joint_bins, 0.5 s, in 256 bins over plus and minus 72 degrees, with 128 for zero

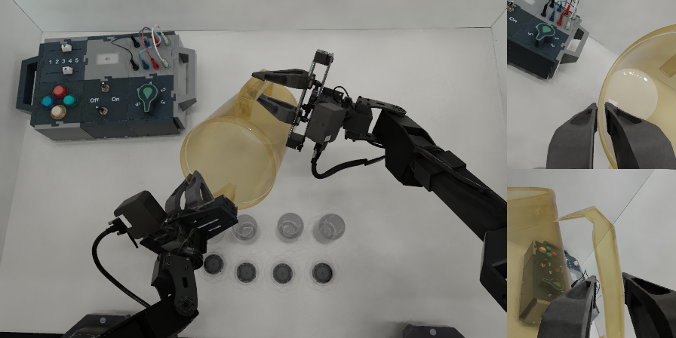R joints 16 21 19 -64 -65 4, 444 20 297, 31 95 5, 73 -27 62, 21. L joints -59 -14 54 -96 -52 28, 306 121 239, 88 7 -47, 29 -85 43, 7. Camera 165 -3 835, 26 5 -96, 2 -100 -4

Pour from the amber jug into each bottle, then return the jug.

127 113 139 125 129 104 0 114 152 137 160 101 68 0
